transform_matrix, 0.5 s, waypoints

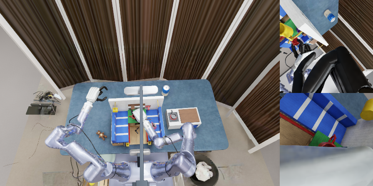R 396 36 202, 15 53 -84, 78 46 43, 37, tips -19 91 126, -33 121 145, -31 77 88, -46 80 76, -61 81 63. L 504 232 377, 20 -87 -45, 78 -13 61, 48, tips 21 89 121, 42 130 141, 32 81 73, 48 82 65, 64 82 55. Camera -92 9 1389, 51 -2 -86, -3 -100 0
right matrix: -0.606 0.781 0.150 0.396 0.718 0.456 0.526 0.036 0.343 0.426 -0.837 0.202; gripper: 0.037; thumb: -0.019 0.091 0.126; index: -0.033 0.121 0.145; middle: -0.031 0.077 0.088; ring: -0.046 0.080 0.076; little: -0.061 0.081 0.063
left matrix: 0.592 0.781 0.199 0.504 0.469 -0.133 -0.873 0.232 -0.656 0.610 -0.445 0.377; gripper: 0.048; thumb: 0.021 0.089 0.121; index: 0.042 0.130 0.141; middle: 0.032 0.081 0.073; ring: 0.048 0.082 0.065; little: 0.064 0.082 0.055

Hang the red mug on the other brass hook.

right matrix: -0.700 0.644 0.307 0.353 0.476 0.102 0.873 -0.063 0.531 0.758 -0.378 0.277; gripper: 0.000
left matrix: 0.591 0.782 0.200 0.504 0.471 -0.133 -0.872 0.232 -0.656 0.609 -0.446 0.377; gripper: 0.055; index: 0.042 0.129 0.141
